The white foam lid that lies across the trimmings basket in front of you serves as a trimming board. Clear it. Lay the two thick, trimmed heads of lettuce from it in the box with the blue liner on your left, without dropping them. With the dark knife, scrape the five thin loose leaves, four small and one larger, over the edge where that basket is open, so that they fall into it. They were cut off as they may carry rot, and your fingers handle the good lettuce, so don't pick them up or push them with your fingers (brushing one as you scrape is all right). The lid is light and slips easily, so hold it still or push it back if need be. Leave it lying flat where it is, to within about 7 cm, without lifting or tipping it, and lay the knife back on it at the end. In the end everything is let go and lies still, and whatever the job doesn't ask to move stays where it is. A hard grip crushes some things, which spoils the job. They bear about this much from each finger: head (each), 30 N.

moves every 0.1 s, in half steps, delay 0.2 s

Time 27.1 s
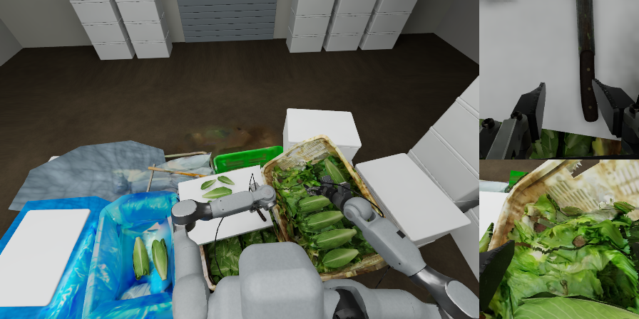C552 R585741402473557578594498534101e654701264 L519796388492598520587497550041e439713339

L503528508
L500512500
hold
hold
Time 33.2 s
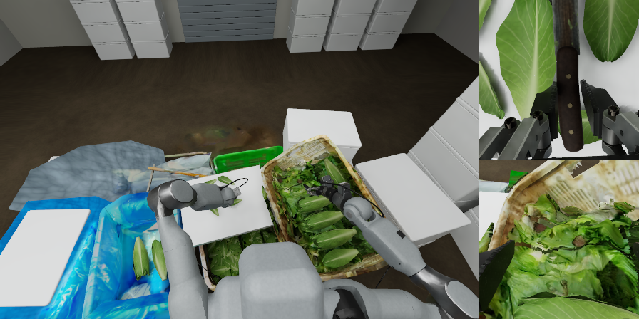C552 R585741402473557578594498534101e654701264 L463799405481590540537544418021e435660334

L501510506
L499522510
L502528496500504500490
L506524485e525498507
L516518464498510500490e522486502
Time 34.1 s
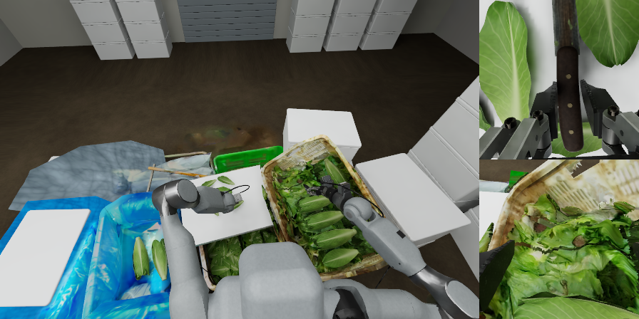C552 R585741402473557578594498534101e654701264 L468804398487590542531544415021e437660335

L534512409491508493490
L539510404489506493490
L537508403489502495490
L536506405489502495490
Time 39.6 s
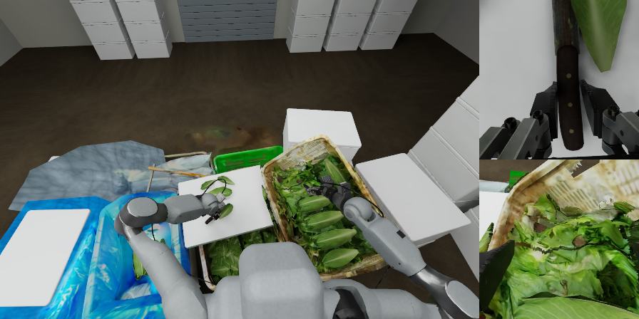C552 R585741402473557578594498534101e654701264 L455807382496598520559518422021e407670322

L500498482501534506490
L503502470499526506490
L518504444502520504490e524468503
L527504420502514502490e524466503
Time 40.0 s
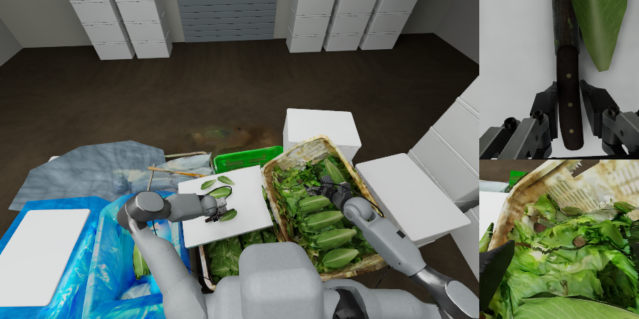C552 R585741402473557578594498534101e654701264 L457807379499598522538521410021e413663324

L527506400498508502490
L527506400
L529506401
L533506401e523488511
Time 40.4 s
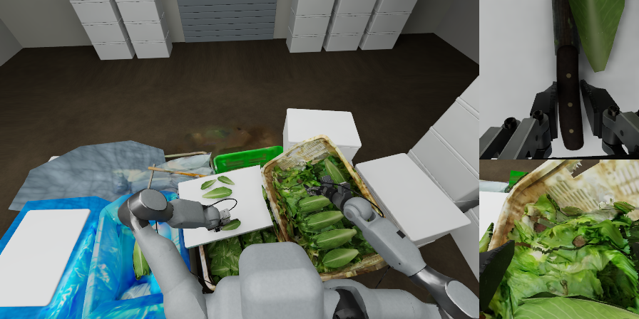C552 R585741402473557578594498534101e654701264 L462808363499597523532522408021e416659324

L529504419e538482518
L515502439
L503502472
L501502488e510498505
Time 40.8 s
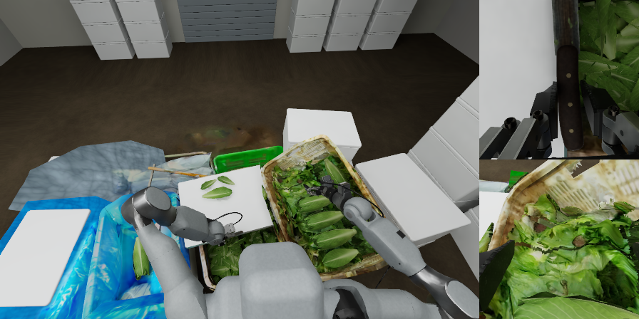C552 R585741402473557578594498534101e654701264 L468809348499597523532522408021e418658325

hold
L496500502
L496500502
L496500502
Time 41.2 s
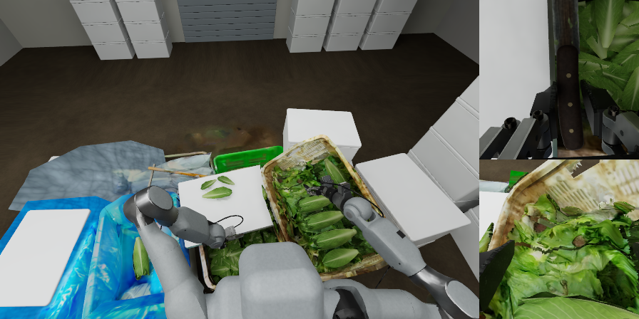C552 R585741402473557578594498534101e654701264 L468809347500597522531521407021e420657326

hold
hold
hold
hold
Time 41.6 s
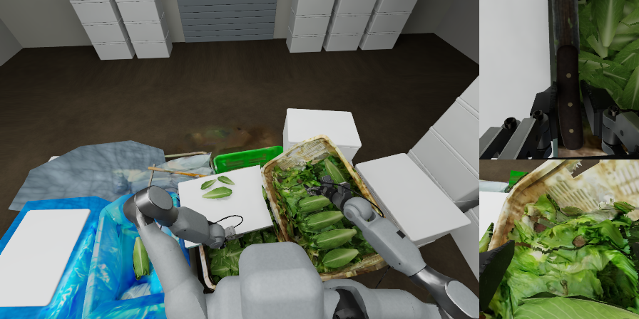C552 R585741402473557578594498534101e654701264 L468809347499597522531521408021e419656325

L495488511
L489474523
L469458565506496503490
L456452594508494503490e515448477
L442462622511494505490e523460488
L437472634515494510490
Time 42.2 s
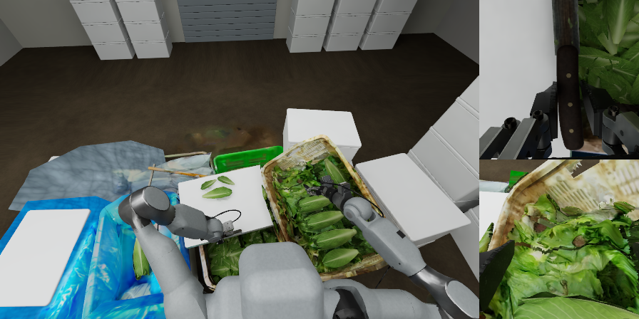C552 R585741402473557578594498534101e654701264 L464802356499597523533522408021e420652323

L435480634515492510490
L437482632513494507490
L435484632511494507490
L435484634513494507490
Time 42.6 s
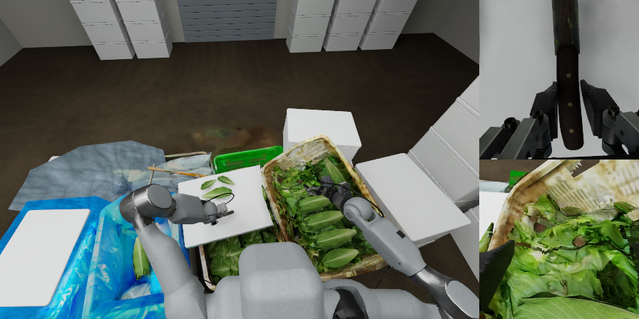C552 R585741402473557578594498534101e654701264 L452798382493595532535532412021e423649323

L439482634513494507490
L438482630513494509490
L448484611511494507490
L458490588510496505490
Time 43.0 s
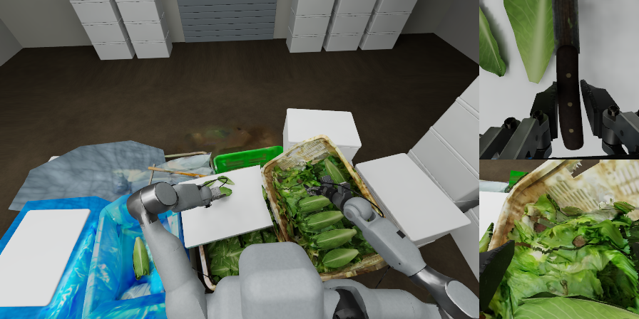C552 R585741402473557578594498534101e654701264 L440794407487591539537541416021e426653327

L469502563506496505490
L477512546504498504490
L489528523
L497540506500500504490
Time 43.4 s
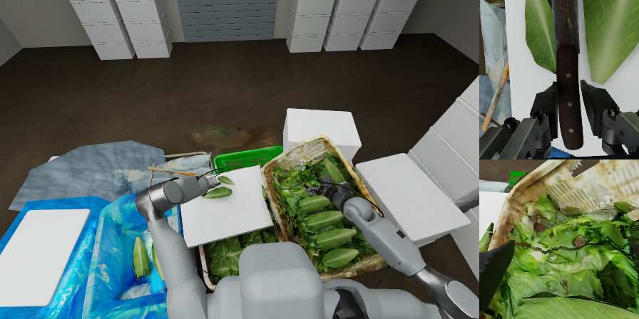C552 R585741402473557578594498534101e654701264 L433794421483589542537546419021e428658331

L502540496
L506534497
L508520497500514498490
L513512495500526498490
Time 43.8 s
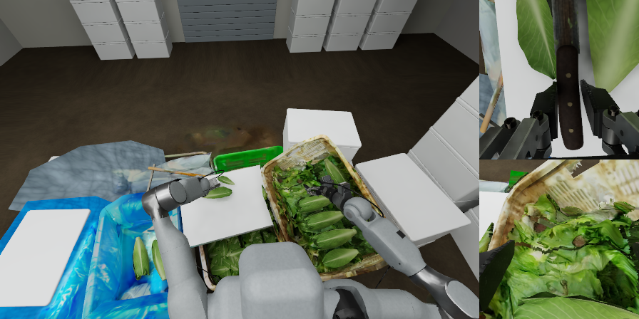C552 R585741402473557578594498534101e654701264 L432801421481589542537546419021e430662333

L504508486500524500490
L506506485498522500490e477500489
L514506459496512498490e472492483
L521504438494504495490
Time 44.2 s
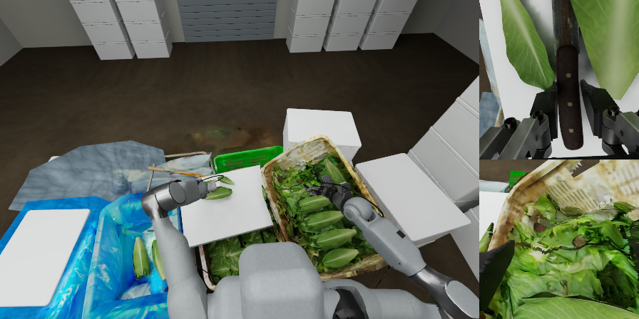C552 R585741402473557578594498534101e654701264 L435802420489589545521546414021e428662332

L533508415490500495490
L530506409490496497490
L531508403490494497490
L533508403490494495490e468488476
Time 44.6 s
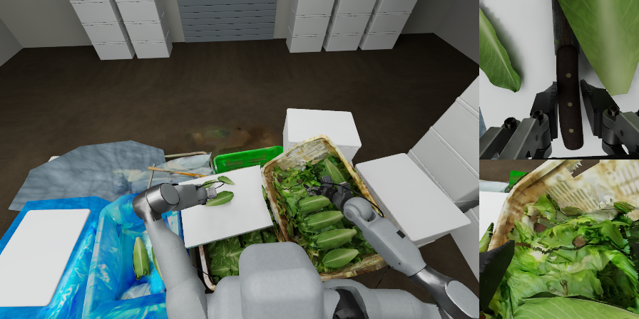C552 R585741402473557578594498534101e654701264 L439803406491591541523542412021e423659329

L535508403490494495490e466492476
L538506406490494495490
L540506406490496495490
L538506406490498495490
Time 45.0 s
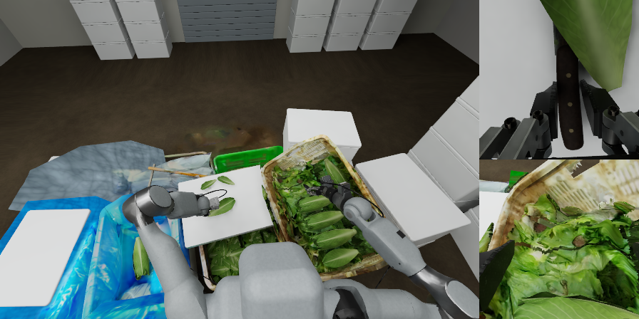C552 R585741402473557578594498534101e654701264 L444805388492593535528535411021e419656325

L536506405490500495490
L538506406490502495490
L536506405490500497490e506486497
L535506403490500497490e512486501
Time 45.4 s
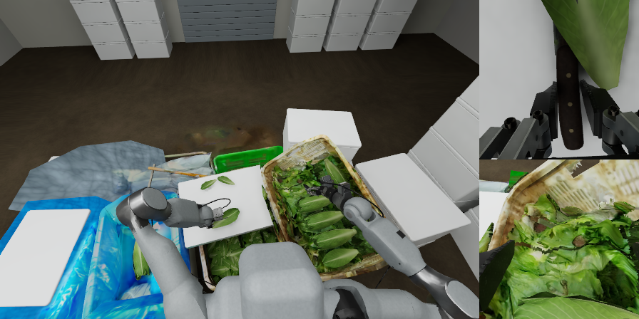C552 R585741402473557578594498534101e654701264 L451806370494596529530529409021e417655322

L534506405492502497490
L533506403494500497490
L527506420
L523506436e517498510
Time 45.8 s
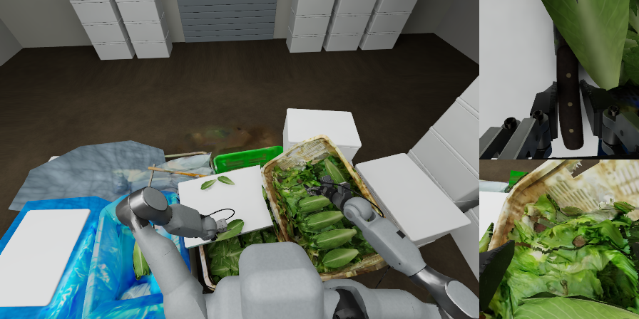C552 R585741402473557578594498534101e654701264 L457807353496597525532525409021e418653322

L513502469e519494510
L504502484
hold
hold
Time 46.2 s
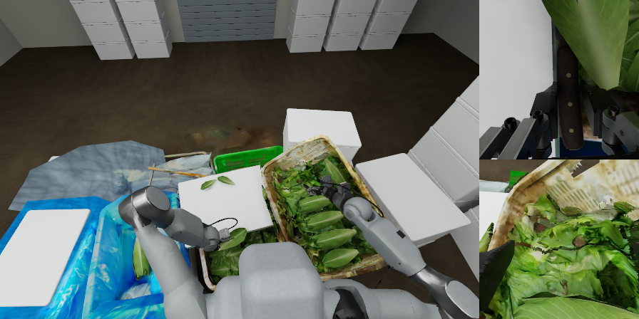C552 R585741402473557578594498534101e654701264 L460808345496597524531524408021e419654323

hold
L502498484504502504490
L505498470507502507490
L507496451511502511490
L506494446513504513490e542520535
L506494446510508523490e575528552
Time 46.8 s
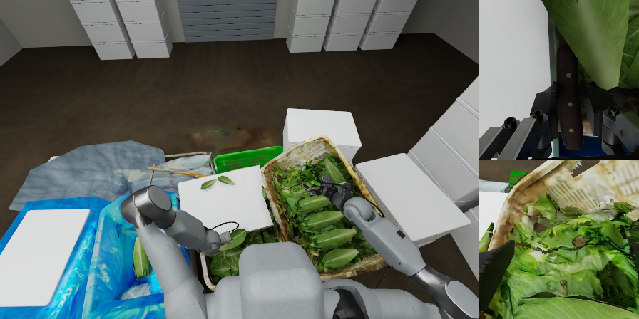C552 R585741402473557578594498534101e654701264 L459806342491595531530532410021e423655326

L499492458510508535490
L504490464512510540490
L506490464512510540490
L507496471509508527490e574574540
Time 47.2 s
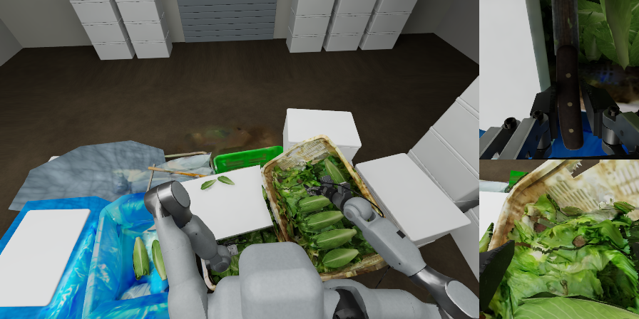C552 R585741402473557578594498534101e654701264 L457804335470586540518547413021e436663335

L510500481504508517490e542556523
L503502490501502508490
L506502497
hold
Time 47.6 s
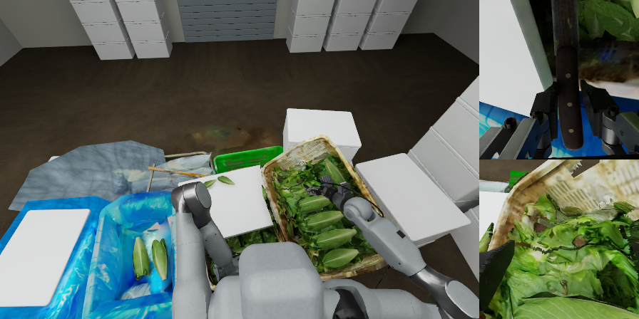C552 R585741402473557578594498534101e654701264 L457803330459579545507552415021e449673342

L504500500
L504500500
hold
hold
hold
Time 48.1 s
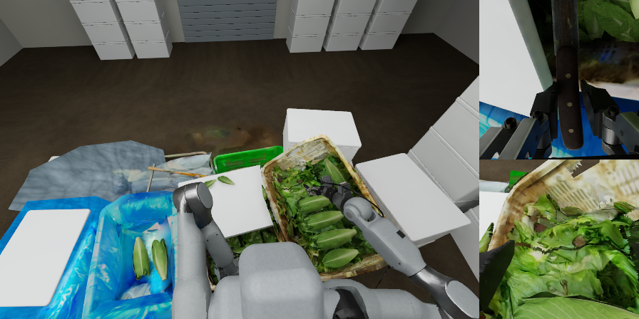C552 R585741402473557578594498534101e654701264 L457803330459579546507552415021e448673342

hold
L497488512501500494490
L492476521499498488490
L474458557500494482490
L462450586499490476490
L447462617502486482490
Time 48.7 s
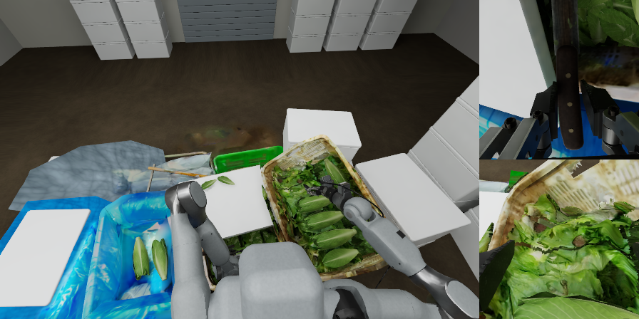C552 R585741402473557578594498534101e654701264 L457800335466583544512550414021e440665337

L441480632503486488490e464424442
L442494641503488490490e500446466
L440490644503488492490
L438492642501488492490
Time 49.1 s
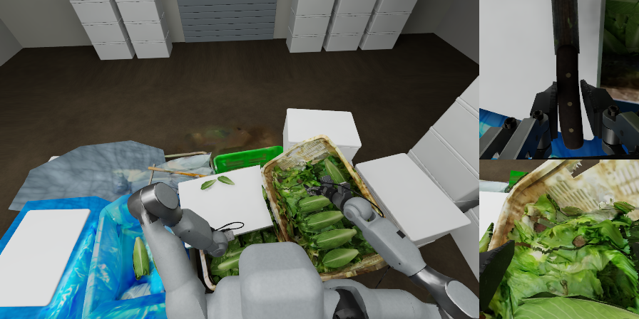C552 R585741402473557578594498534101e654701264 L449796358474588540524546415021e425650325

L442494641501488490490
L440494640503486490490e515502510
L443496639503488490490e520512518
L441496638501490492490
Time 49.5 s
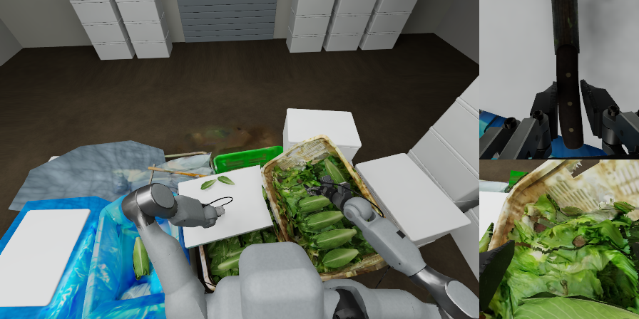C552 R585741402473557578594498534101e654701264 L439796384478590537535543417021e425648323

L441496638501488490490
L442496641501488490490
L442496641501490490490
L449494633503490490490
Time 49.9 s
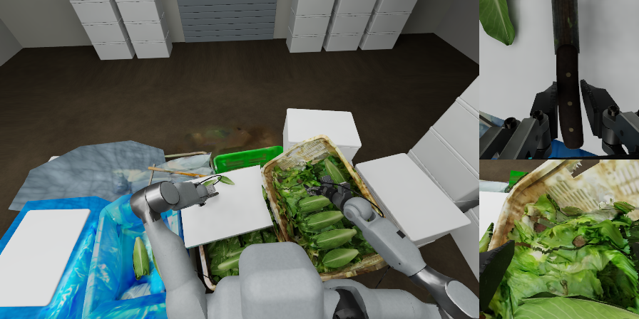C552 R585741402473557578594498534101e654701264 L429796409483593534544538419021e427655329

L450494625503490492490
L466510589500494496490e503574526
L478522556e502566520
L492536519
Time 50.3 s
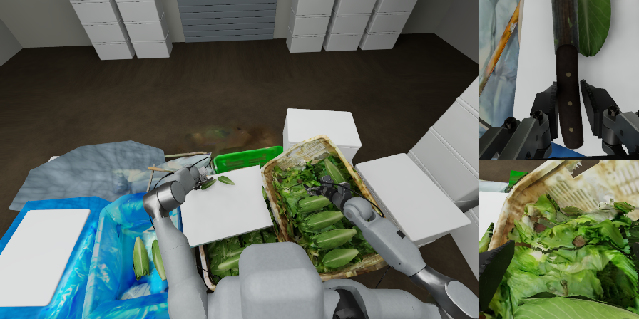C552 R585741402473557578594498534101e654701264 L421796432486593533550535421021e429667335

L496538504500498502490
L512526485
L526514469
L536506450496504498490
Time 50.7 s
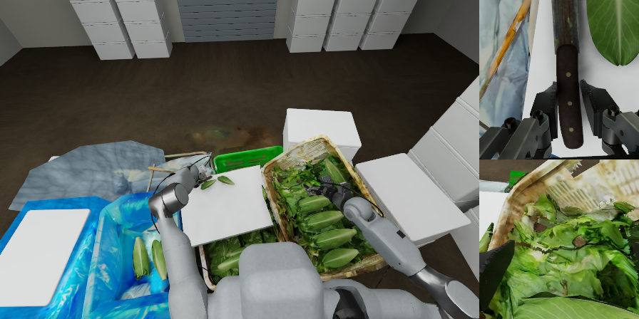C552 R585741402473557578594498534101e654701264 L421803433485593533551536422021e429674337

L539506440494508497490
L544506430494512497490
L551506423494516497490e474464477
L548506415492518497490e473466475
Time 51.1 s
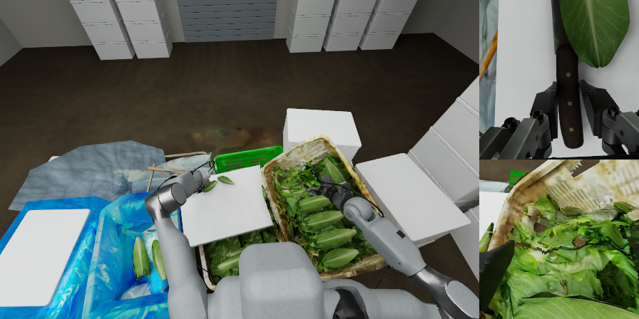C552 R585741402473557578594498534101e654701264 L429804423488594532548534419021e427669334

L550506411490516495490
L548504413490518497490
L542504412492518499490
L536506409492512497490
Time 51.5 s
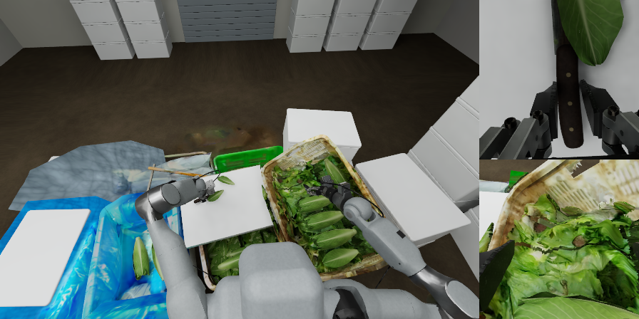C552 R585741402473557578594498534101e654701264 L438805407493596528538528412021e424663330

L534506405492508497490
L530506405492504497490
L530506405492502497490e474488479
L530508405492500497490e474490479
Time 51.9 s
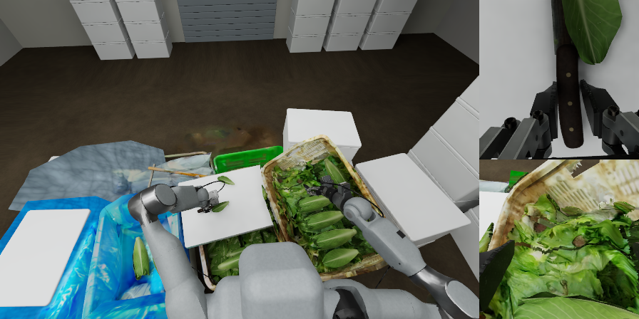C552 R585741402473557578594498534101e654701264 L445806390496597524533524409021e421658327

L536506405492500497490
L538504406494500497490
L536504407
L535504403
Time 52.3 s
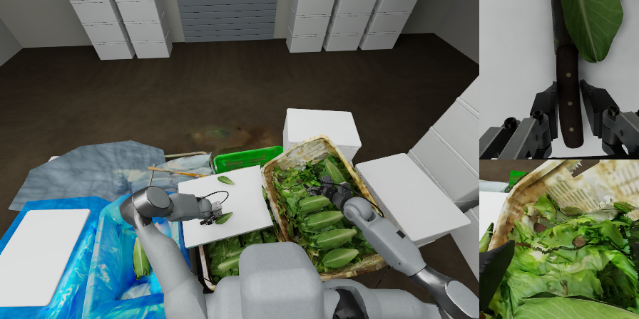C552 R585741402473557578594498534101e654701264 L451808372497598521533520408021e418656324

L537504403
L537504403e510492501
L537506403e517492508
L525504420
